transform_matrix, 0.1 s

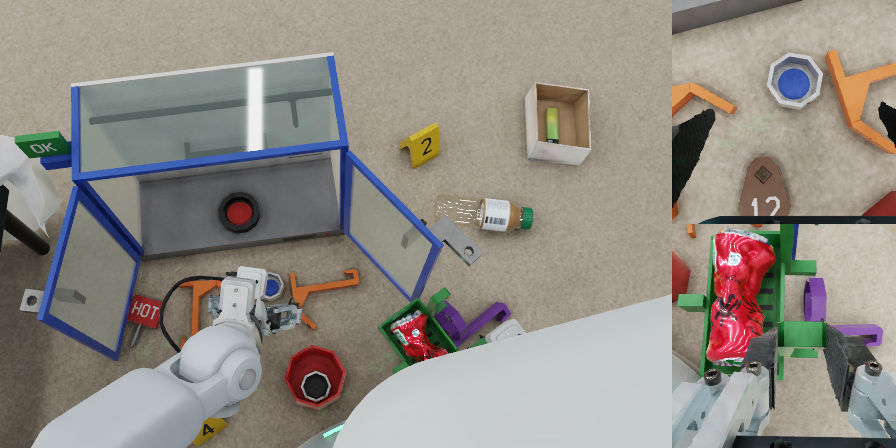R 227 -178 183, 54 20 -82, 35 -94 0, 27. L 409 110 70, 49 -21 -85, -38 -92 1, 100. Camera 103 66 1172, 34 -9 -94, -25 -97 0
right matrix: 0.768 0.346 0.539 0.227 0.282 -0.938 0.200 -0.178 0.575 -0.002 -0.818 0.183; gripper: 0.027
left matrix: 0.786 -0.381 0.487 0.409 -0.321 -0.925 -0.206 0.110 0.529 0.006 -0.849 0.070; gripper: 0.100

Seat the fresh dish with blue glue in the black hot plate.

right matrix: 0.768 0.345 0.539 0.227 0.282 -0.939 0.199 -0.178 0.575 -0.001 -0.818 0.183; gripper: 0.000
left matrix: 0.784 -0.384 0.488 0.411 -0.324 -0.923 -0.207 0.112 0.530 0.004 -0.848 0.070; gripper: 0.097
